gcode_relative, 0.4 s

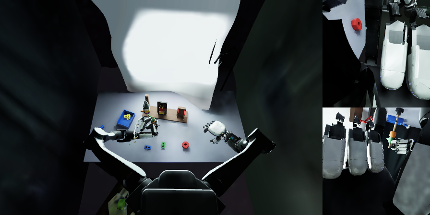R 347 -244 107, -23 65 -73, -82 -53 -22, 54, tips 42 116 75, 45 36 81, 22 79 11, 36 77 -2, 48 77 -19. L 412 132 169, 90 -36 -24, -37 -93 0, 29, tips 20 -100 81, 21 -45 82, 16 -73 18, 32 -72 8, 49 -71 -4. Camera -127 50 1248, 51 3 -86, 6 -100 0

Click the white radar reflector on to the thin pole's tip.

T1 G91 G1 X0.0 Y0.0 Z0.0 A0.0 B0.0 C0.0 S60.0
T2 G91 G1 X-42.2 Y18.5 Z7.3 A-3.5 B7.8 C4.1 S36.0
